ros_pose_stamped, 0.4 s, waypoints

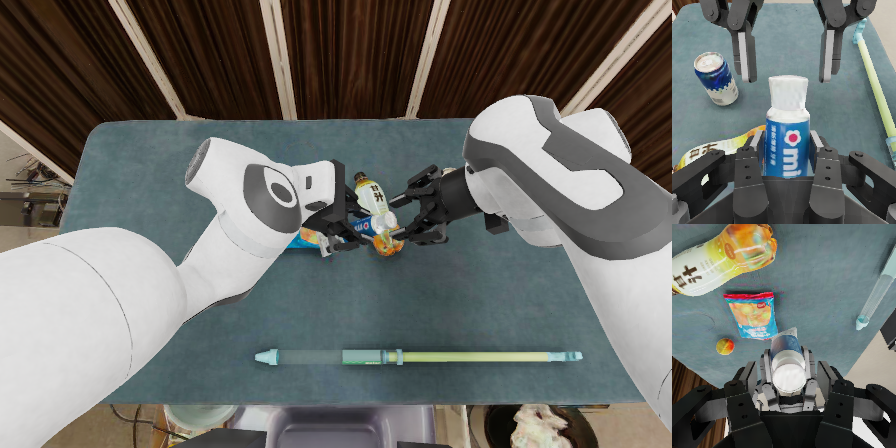R 489 -99 243, -6 67 -74, -100 0 7, 54. L 484 -41 202, 4 -71 -71, -100 -6 0, 38. Camera 220 -12 859, 38 3 -93, 7 -100 -1
right_pose: {position: {x: 0.4887, y: -0.0994, z: 0.2429}, orientation: {x: -0.650, y: 0.667, z: 0.280, w: 0.231}}
right_gripper: {position: 0.0539}
left_pose: {position: {x: 0.4844, y: -0.0414, z: 0.2018}, orientation: {x: 0.673, y: -0.633, z: 0.279, w: 0.262}}
left_gripper: {position: 0.0381}

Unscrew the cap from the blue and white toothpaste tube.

right_pose: {position: {x: 0.4870, y: -0.0925, z: 0.2384}, orientation: {x: -0.642, y: 0.669, z: 0.284, w: 0.245}}
left_gripper: {position: 0.0000}
